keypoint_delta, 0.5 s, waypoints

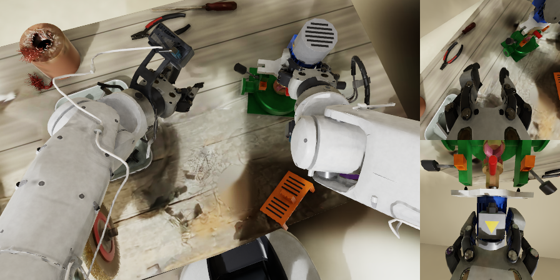R 203 529 277, 8 60 80, -100 4 6, 65. L -21 553 246, 52 57 63, 77 0 -64, 41. Camera 703, 4 98 21, 100 -4 0

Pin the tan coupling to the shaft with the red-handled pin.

R500509500458502503541498498 L500500500503500497497500503
